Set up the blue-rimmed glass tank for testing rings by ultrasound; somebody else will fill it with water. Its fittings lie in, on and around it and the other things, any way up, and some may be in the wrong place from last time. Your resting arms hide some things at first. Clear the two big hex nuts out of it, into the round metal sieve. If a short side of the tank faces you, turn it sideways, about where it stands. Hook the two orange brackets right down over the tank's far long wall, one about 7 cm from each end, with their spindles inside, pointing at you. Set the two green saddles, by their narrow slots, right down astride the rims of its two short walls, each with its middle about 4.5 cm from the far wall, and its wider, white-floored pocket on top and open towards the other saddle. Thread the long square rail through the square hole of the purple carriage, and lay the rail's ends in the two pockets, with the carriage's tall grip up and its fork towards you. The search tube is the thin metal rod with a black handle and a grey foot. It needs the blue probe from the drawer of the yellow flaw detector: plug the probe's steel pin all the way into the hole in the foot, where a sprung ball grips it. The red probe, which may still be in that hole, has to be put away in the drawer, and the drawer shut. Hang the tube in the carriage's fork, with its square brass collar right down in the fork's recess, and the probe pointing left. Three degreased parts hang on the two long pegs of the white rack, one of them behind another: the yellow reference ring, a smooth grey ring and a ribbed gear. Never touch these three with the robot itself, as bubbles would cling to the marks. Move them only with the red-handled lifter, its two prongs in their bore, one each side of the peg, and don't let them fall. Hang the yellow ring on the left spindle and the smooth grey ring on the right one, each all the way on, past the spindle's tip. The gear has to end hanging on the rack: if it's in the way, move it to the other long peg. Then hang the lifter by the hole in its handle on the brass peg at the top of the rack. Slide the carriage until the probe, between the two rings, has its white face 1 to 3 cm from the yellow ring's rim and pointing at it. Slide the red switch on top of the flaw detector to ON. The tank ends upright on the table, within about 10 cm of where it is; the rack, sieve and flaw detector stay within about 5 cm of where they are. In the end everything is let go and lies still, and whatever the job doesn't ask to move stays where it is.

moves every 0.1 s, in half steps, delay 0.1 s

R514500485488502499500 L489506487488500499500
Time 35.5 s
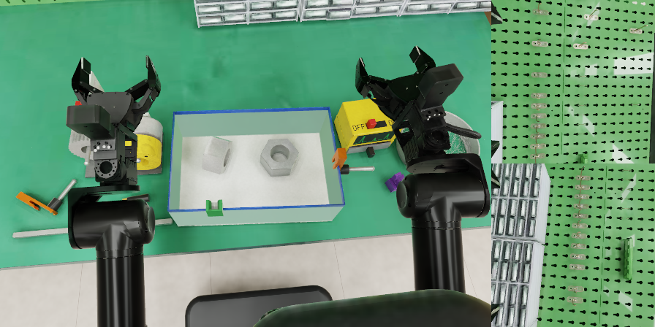C565 R568637380479496598598494521107e581654238 L443623367497471596600497502106e451655227

R529498471478504498500 L479514472474498497500
R542488460474506497500e554496487 L464512456468496499500e438496456
R545492454468506499500e567490497 L463512452466498499500e424490460
R545488454468506495500 L469510453466500503500
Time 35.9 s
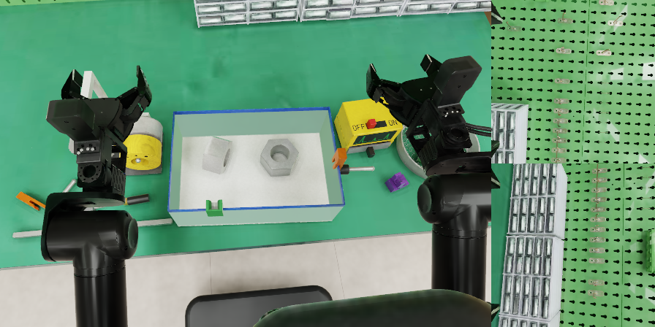C565 R575639373482518597598498518107e586653238 L437627360495494600600495504106e445654222

R547486454468506495500 L467510452464498498500
R547482456470506497500 L462508454464496498500
R548480459470508497500e536478546 L458504456466496499500e457482512
R546486460470508497500e533472554 L458504456468496499500e460480522
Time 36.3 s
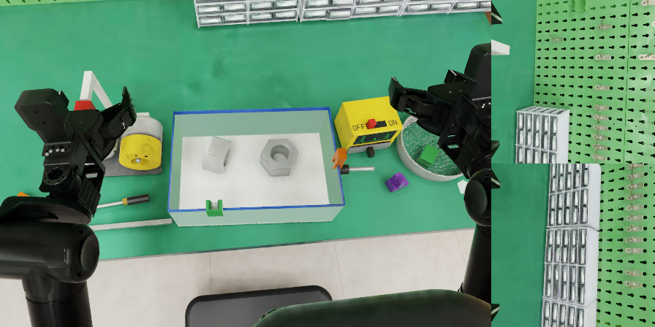C565 R584640362487544589599501514107e594650243 L432633351495523597600494506106e437652222

R550486461470506495500 L454506455468496501500
R548494461470506497500 L458508458466496499500
R561506450462508496500e630422523 L456506459466494499500
R573516437454510495500e633410516 L460508462468496497500
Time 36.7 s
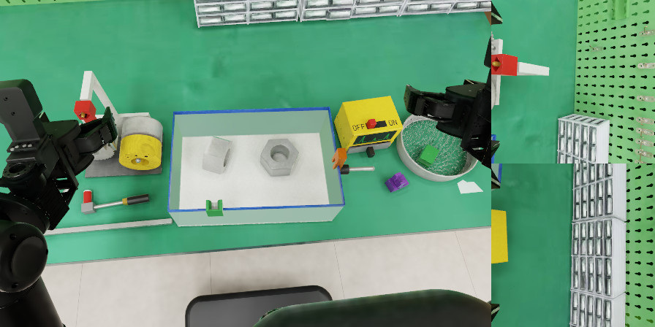C565 R589641357491558581599501511107e605642249 L424638341494549587599496510106e430647229

R582518428450510497500e634402508 L458516462466496497500
R590528421446512497500e637392494 L445534450458494498500e388428495
R595536419442514496500e633382481 L441540444454494497500e390420491
R578530440456512496500e603402480 L452530457466494499500e415434485
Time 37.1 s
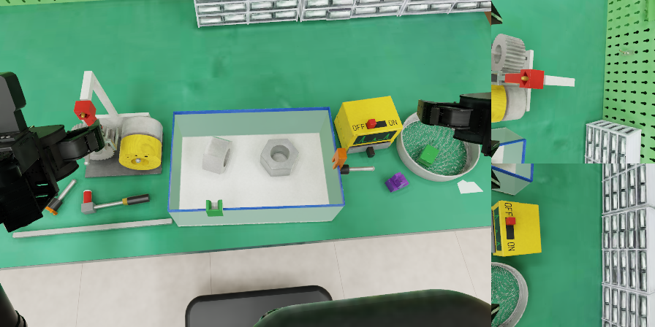C565 R597645347493576565600503507107e622630249 L420641334495566575599495511106e417638231

R572538447460510494500e578412480 L452534459464494500500e420430478
R553542455469508493500 L462540460466496501500
R535532471479504494500 L473532473476498502500
R522522480484502498500e531450491 L480526478480500500500e453442483
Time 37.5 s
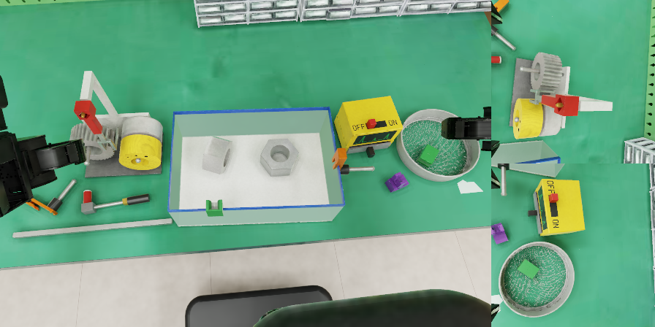C565 R608652338499589546600501502107e635616246 L413647326493580559599497515106e403625228

R518514486488504499500e531448491 L482524476480498498500e450432481
R522510484490502495500 L477524473480498502500
R511510487492500499500 L484522478482500500500
R509506495 L489512489490500501500
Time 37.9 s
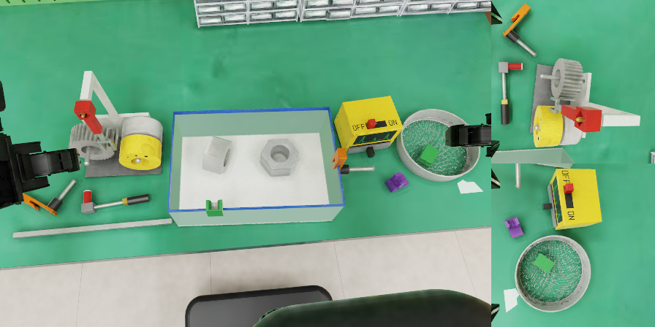C565 R610655335500592540600500500107e639609245 L410651322495588548599497516106e396616226

R504502498e510478497 L491508491492500501500e479460492
Re512474497 L491510489492500499500e477456492
R506500499 L485510488492498503500
L493512489490498501500
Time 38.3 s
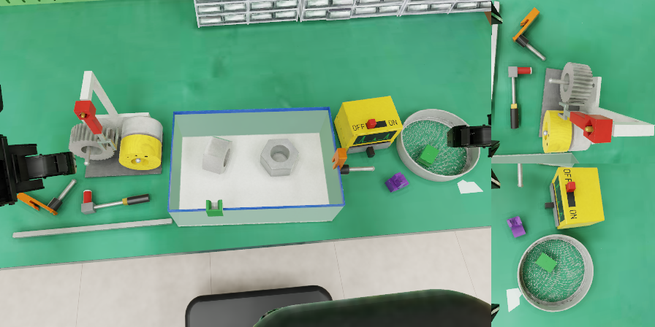C565 R611655335499592539600501500107e640607245 L408653320494590543599498516106e393610225

L493510489490500499500
L491506491494500499500e492476499
Re506486501 L494502495e492480497
Re506486501 L496500498
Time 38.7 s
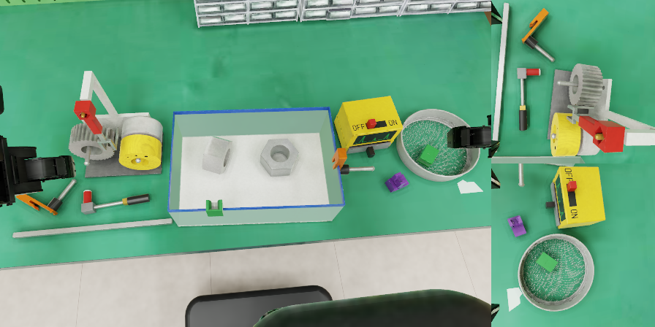C565 R611655335499592539600501500107e640606245 L407655318495592539599498517106e392608226

hold
hold
hold
R503528508496512500460
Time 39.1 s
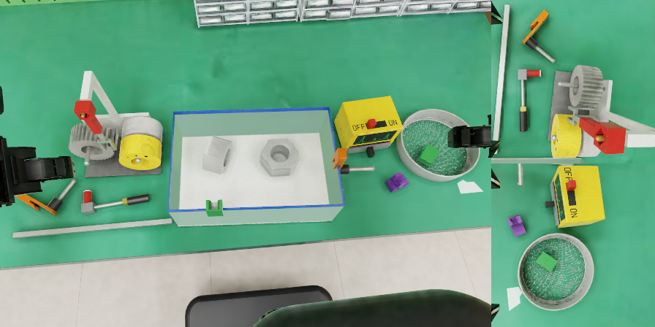C565 R611656335501592539600500498103e640607245 L407655318495592539599498517106e392607225

R508556517494522501460
R503554512494518503460
R505552515496520502468
R510562521496524502481
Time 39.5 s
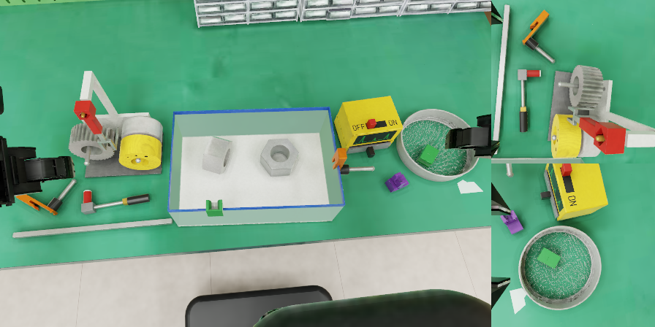C565 R613665338506593536599500485056e637611247 L407655318495592539599499517106e392607225

R506574519494524503491
R501542512496514504500
R501540512496514504500
R508556521496522502500
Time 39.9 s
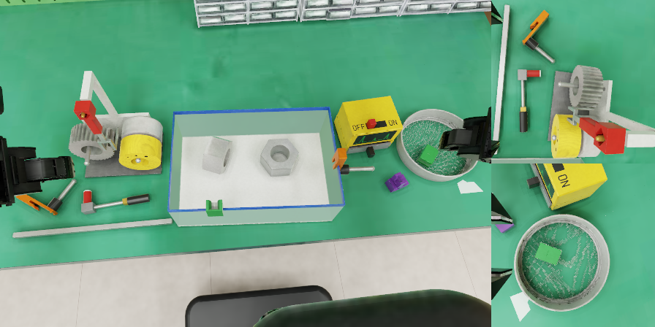C565 R615676342509594532596501472047e633617250 L407655318495592539599499517106e392607225

R506572519494526501500
R501542510496516502500
R501540512496514504500
R508548519496520502500
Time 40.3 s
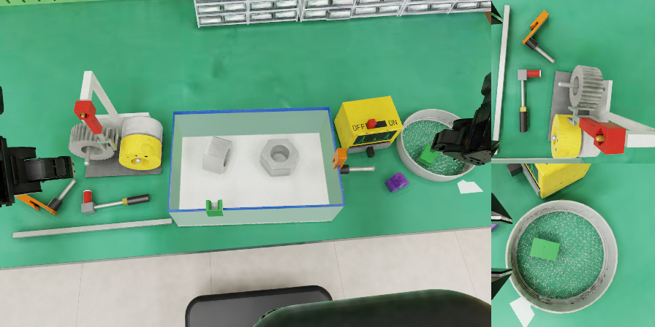C565 R617686345512595528591500458047e628622253 L407655318495592539599499517106e392607225

R503554514496518504500
R501542512498514504500
R501526508498510502500
R499520508498508500500
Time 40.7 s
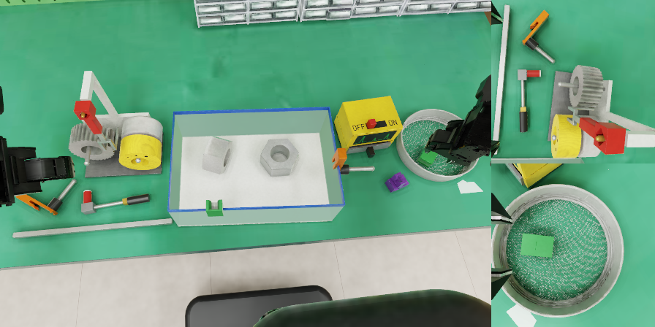C565 R617695347514596524586501449047e623625256 L407655318495592539599499517106e392607225

R501520508498508500500
R501520506498508502500
R501518506500506502500
R501516506500506500500
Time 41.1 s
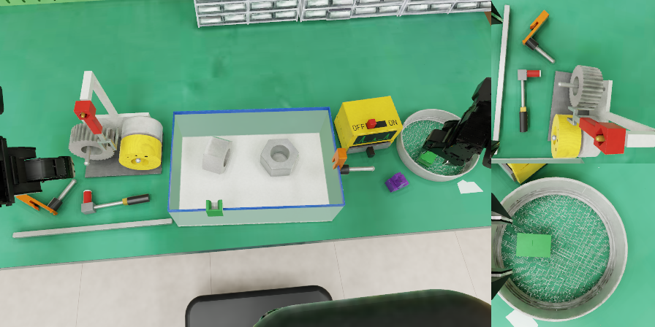C565 R618699349515596522583500444047e621626258 L407655318495592539599499517106e392607225

R500516504
R500514504498506502500
R502512504
R500506502
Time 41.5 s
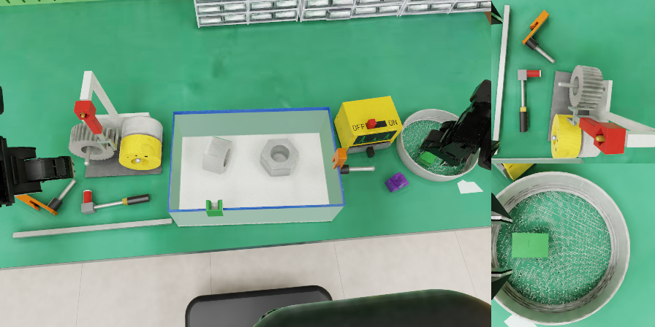C565 R618701349515597521581500441047e619626260 L407655318495592539599499517106e392607225

hold
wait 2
R503528506
R507554513
R505552509
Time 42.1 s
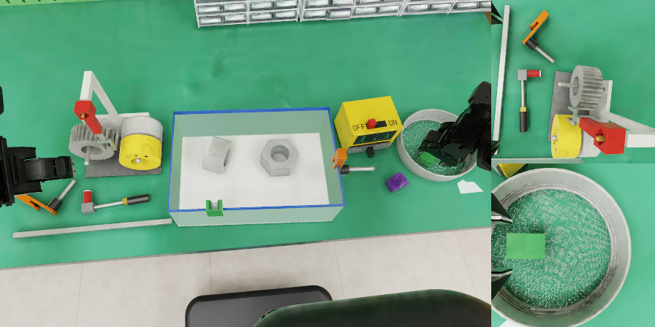C565 R619707351515597521581500441047e617626262 L407655318495592539599499517106e392607225

R503534508
R505528509 Le494486499
R505530509 Le494482497
R502516504
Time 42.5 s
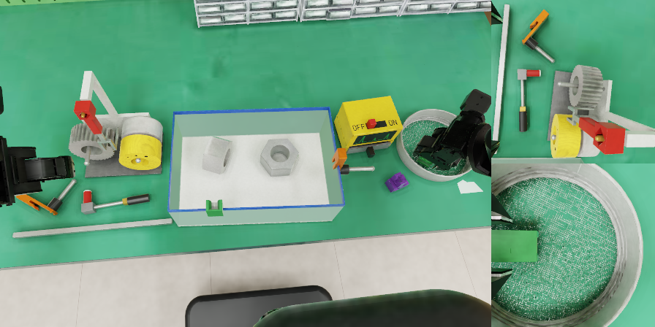C565 R620714352515597521581500441047e614626265 L407655318494592539599499517106e392606225

hold
R502498502502500500460
R502500500502500500460
R502502498500500500466
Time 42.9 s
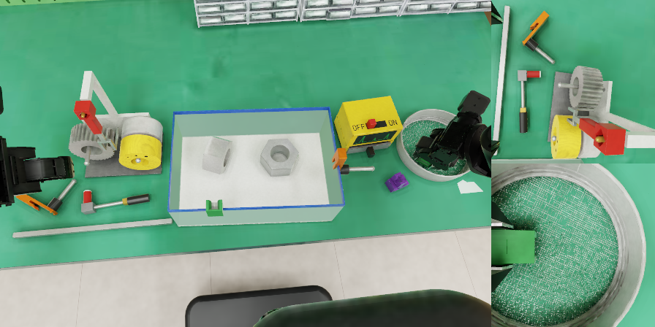C565 R620715353515597521581501442034e613626266 L407655318495592539599499517106e391605225

R504502498500500498468
R502500498500500500468
R500502498500500500468
R500480498
R500462500
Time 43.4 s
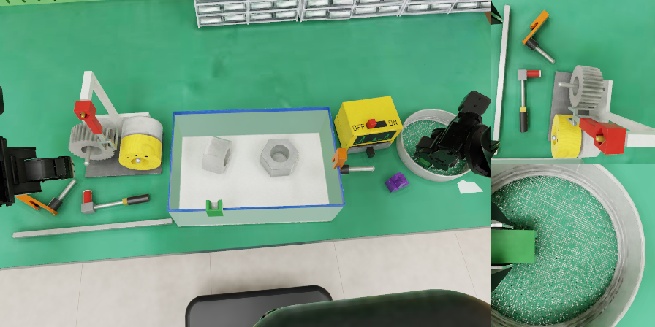C565 R620714352515597521581500441034e614626265 L407655318495592539599499517106e391605225

R502456504
R502468502
R502474502
R502476502
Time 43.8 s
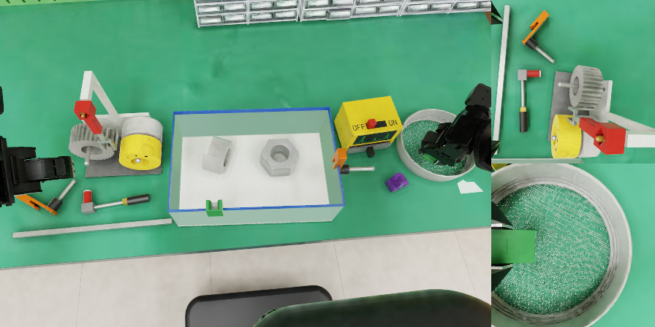C565 R620707352515597521581500441034e616626264 L407655318495592539599499517106e391604225

R500478502
R500482502 Le496486500
R500484502 Le496484500
R500482502
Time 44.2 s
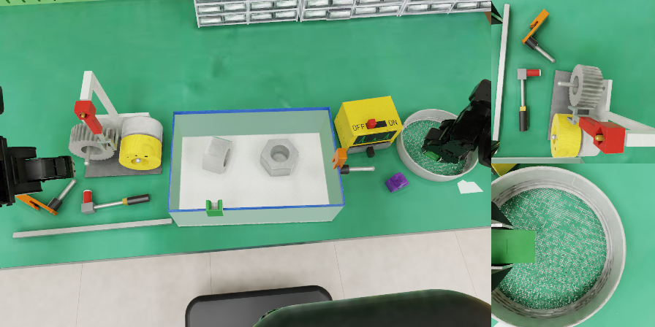C565 R620703352515597521581500441034e617625263 L407655318494592539599499517106e391604225

R500482502
R500488502
R500494502
hold
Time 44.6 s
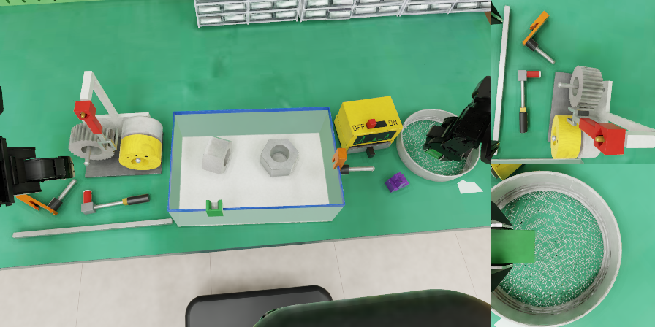C565 R620701352515597521581500441034e618625263 L407655318495592539599499517106e391603225

hold
hold
hold
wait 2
R486490495505496492490 L528492499496492496460
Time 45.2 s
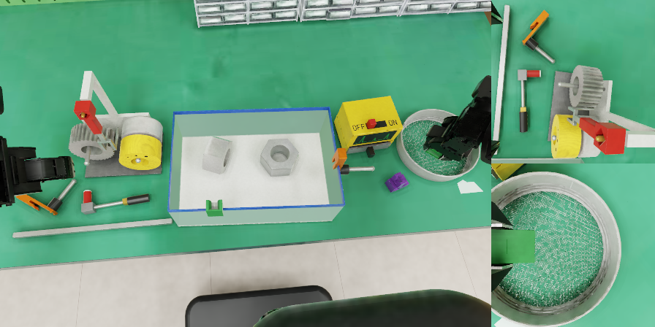C565 R620701352515597521581501441034e619626261 L407655318495592539599499517106e391603225

R473480489512492485490 L557484496495484489460
R469486487511490487490 L561488496495488489460
R472488483509490487490 L561488494495488489460
R472482483512492483490 L569484495495484487473e499494506
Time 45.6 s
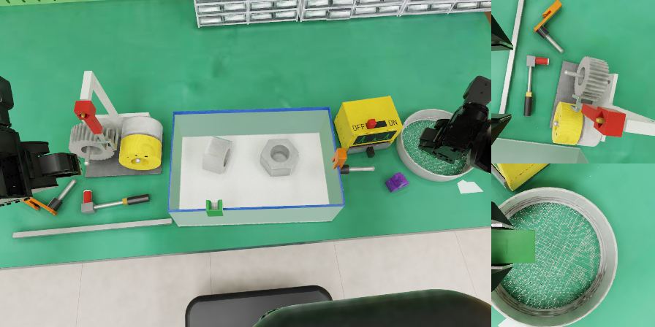C565 R615697351523593530584497446034e620628255 L418651317497594535596493529055e391603226

R466482482514490483490 L573484493495484487485e499490506
R475490485509492489490 L547488493497490494500
R475490487509492489490 L551488495495490491500
R471482487512490485490 L563484494493484487500
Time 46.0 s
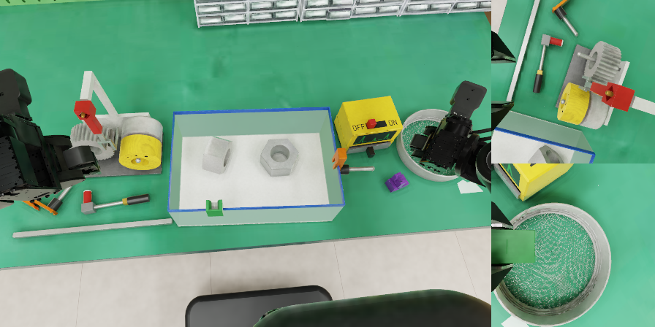C565 R610693349530587540586492450034e622631250 L429648316500595531591487540041e391603227

R462482482512488483490 L577484494495484485500e504496519
R475488487509494489490 L555488496497490490500e497482512
R473490487509494489490 L551490495495492493500
R469482487512490485490 L562488498493486489500
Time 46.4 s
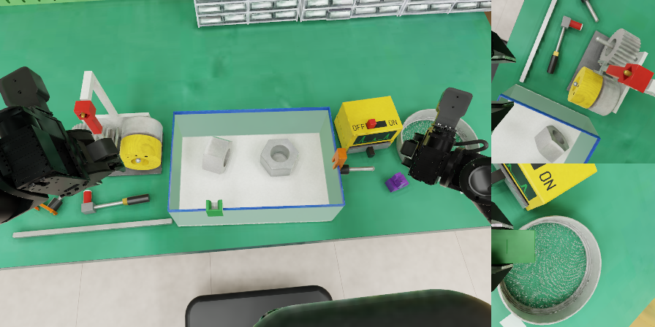C565 R604689346537579548588487454034e622632246 L441645315504596528585482550041e392603231

R459482484512488485490 L581486498493486485500e515510534
R475488487509492489490 L555490497495490489500e506492525
R473488487509492489490 L552492499495492491500
R469482487512492485490 L566492501493488489500
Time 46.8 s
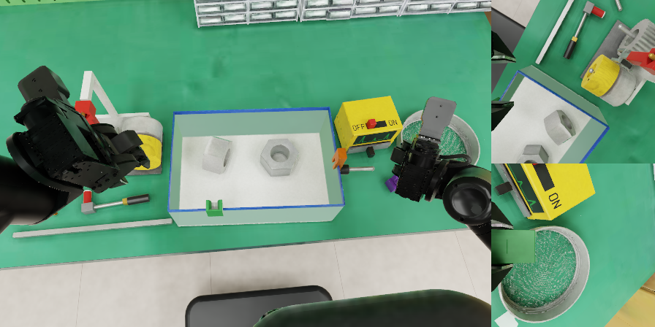C565 R598684344542570558589481459034e622634243 L455643315510597524576477561041e395604238

R461480484514490483490 L581492498491488487500
R469488489509492489490 L555494497493492491500
R469490487509492491490 L554496501493494491500
R467482487511490487490 L568496503491490489500e524496545
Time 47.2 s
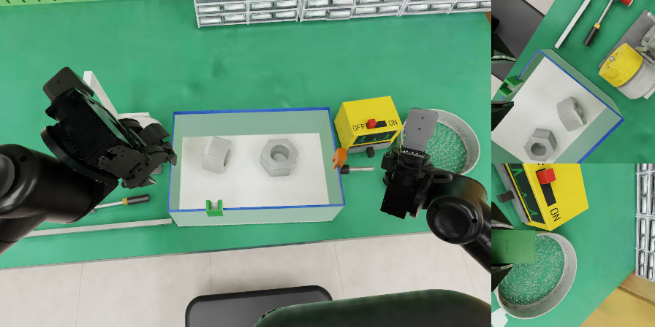C565 R593681342545561565589476462034e621635241 L465642315515597520570475567041e398605244

R459482484512488485490e484520482 L578496502489488487500
R471488489509492489490e482522484 L554496501493494491500
R469490487509494491490 L554500501493494491500
R467480487512492485490 L566502505489490489500e532498543
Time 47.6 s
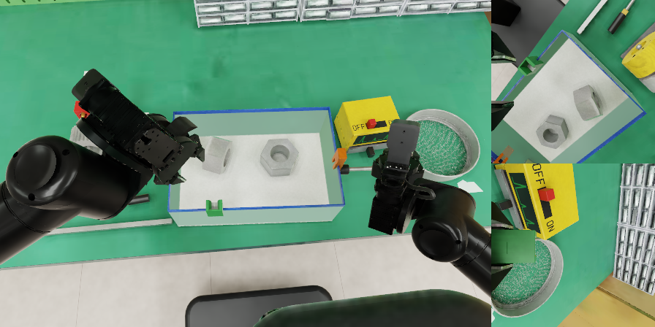C565 R587677340546551572589469465034e619638238 L478642316521596516562474574041e404605252

R457480484512490485490 L578504504487490487500e539500548
R469488489509492491490e480520482 L552502507493492491500
R471486491509492491490e476524477 L552504505491494491500
R467484485511492487490 L564506506487492489500
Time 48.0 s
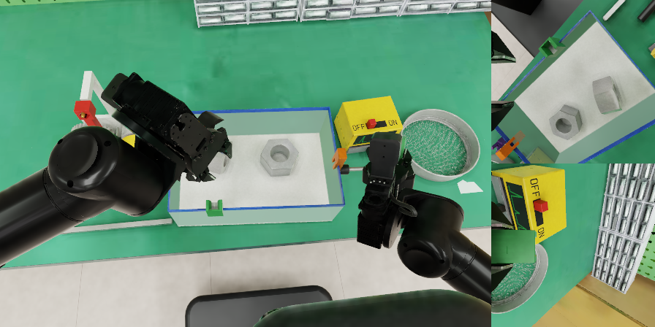C565 R581672337546540579587463468034e617640237 L490643317528596511555475580041e410607260

R459482484514490485490 L578506508487492487500
R469488487509492491490 L554504505491494491500
R469486489509492491490e474522475 L552504503491492491500
R467480489512490485490e469526471 L564506506487490487500e545512529
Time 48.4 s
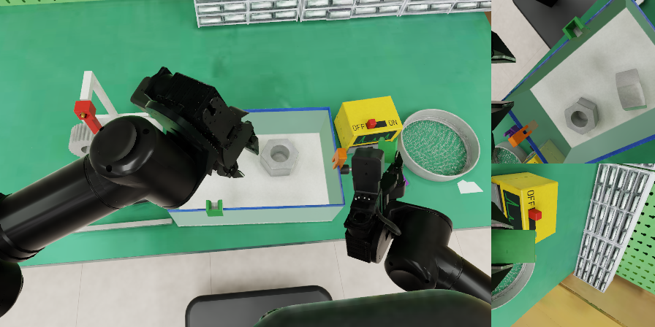C565 R575668336545528585585457469034e615642234 L502643319534594506548477585041e419610266

R460488480511490487490 L578508506487492485500
R471490487509492491490 L552506507491494491500
R469490489507492489490e480514482 L554506503489494491500
R467482489512492485490e474518477 L564508506487490489500
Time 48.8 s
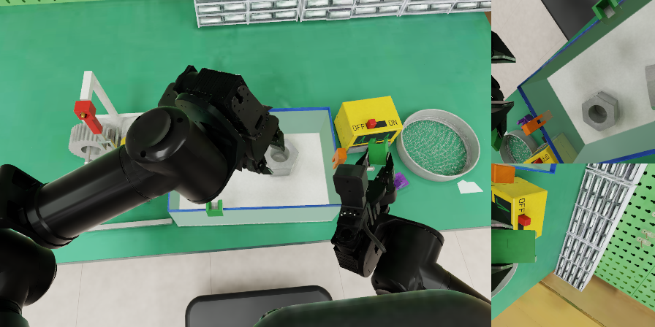C565 R569665333542517589582450471034e611645231 L515645320542591501541480589041e428613271

R458490482511490487490 L576506506487490487500
R469496487509492491490 L552504505491492491500e550528507
R463492486514490485490 L552504505491492489500e552530505
R451482483521486476490e481510486 L566506507487490487500
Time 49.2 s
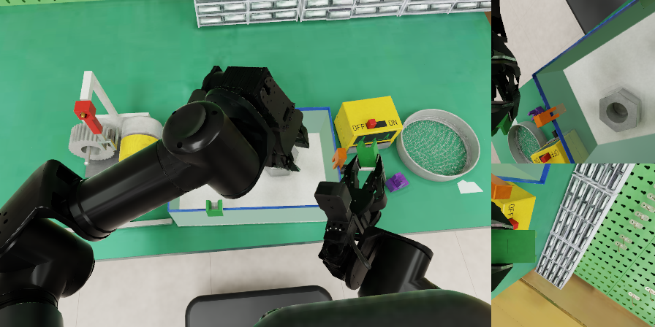C565 R561661330536501593577444471034e608647228 L529646322549587497532484593041e438617273

R438488478521482472490e478514484 L544502500491496491500
R441500472517484476490 L514498499
R461504484510490485490
R469498491511492489490
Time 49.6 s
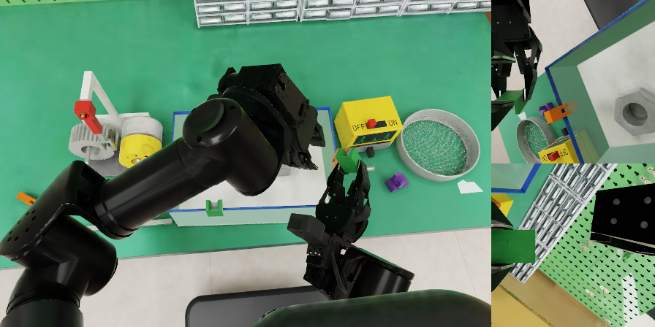C565 R552660326527487595571436471034e606648227 L532646322552586496531486594041e442618274

R469496491513492487490e485508488
R469500489509492487490e482510482
R475506487505494490490
R483504492505496494490
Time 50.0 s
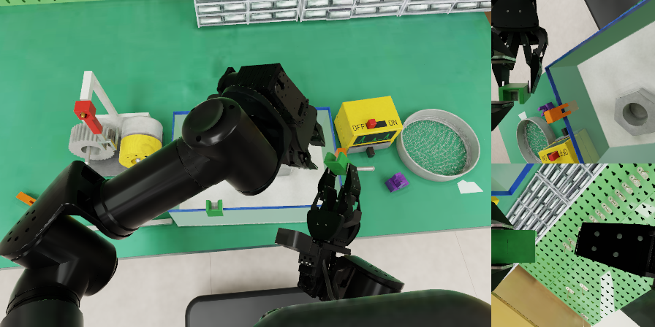C565 R547659324521477595567432469034e604649226 L532646322552585496531486594041e442618274

R484502496505496494490
R484498496507496495490
R482498494507494495490e489506487
R482498494505494492490e487506485
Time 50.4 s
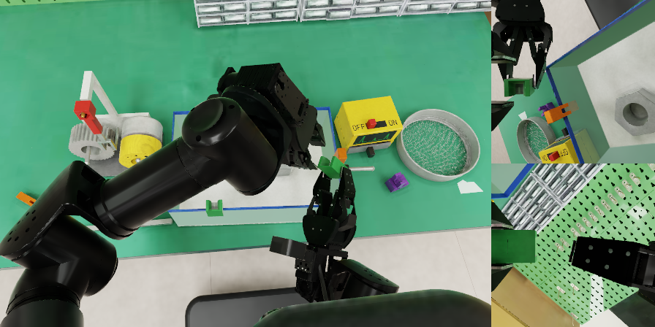C565 R544659323516472595565430469034e603650226 L532646322552585496531486594041e442618274

R485506492503498494490
R488504497
R492500499
R496496500
